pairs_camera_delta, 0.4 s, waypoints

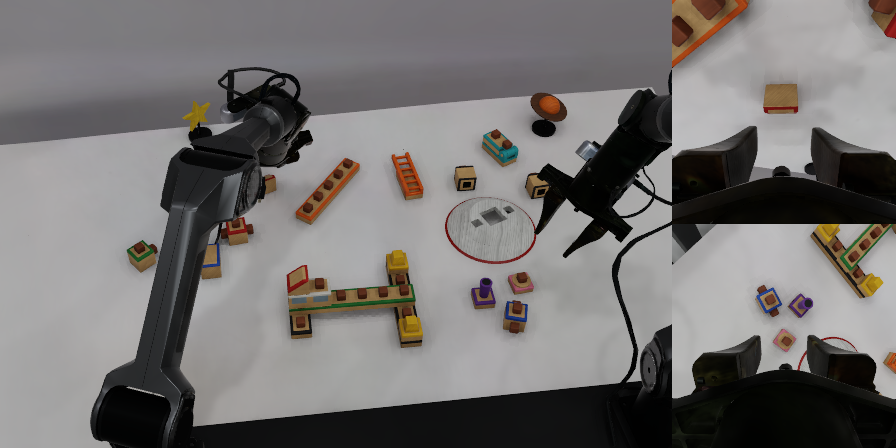R 315 18 1207, -38 69 61, -74 -63 24, 44. L -122 -102 1425, -19 26 95, -91 31 -27, 43. Camera 1047, 0 -68 -73

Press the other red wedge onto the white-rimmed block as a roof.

R: rotation rx=-0.1 ry=+0.0 rz=+0.1 grip=+1 | L: position x=+2 y=+8 z=+15 rotation rx=+0.3 ry=-1.4 rz=-0.6 grip=+1
